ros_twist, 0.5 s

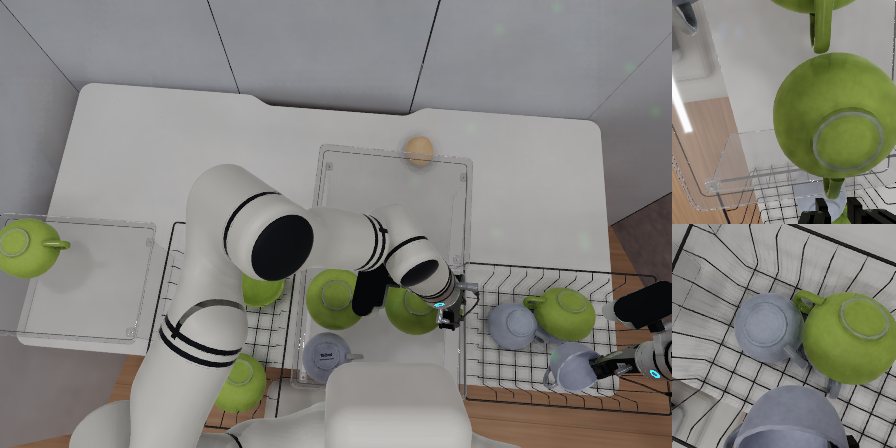R 169 -389 133, 0 6 -100, 46 -89 -6, 7. L 231 -135 186, -6 -41 -91, 99 -14 -1, 22. Camera 104 59 1032, 29 3 -96, 9 -100 0

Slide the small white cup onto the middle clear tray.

right_twist: {linear: {x: 0.021, y: 0.102, z: 0.037}, angular: {x: 0.37, y: 0.06, z: 0.14}}
right_gripper: {position: 0.000}
left_twist: {linear: {x: -0.012, y: 0.025, z: 0.132}, angular: {x: -0.20, y: -0.07, z: -0.15}}
left_gripper: {position: 0.032}
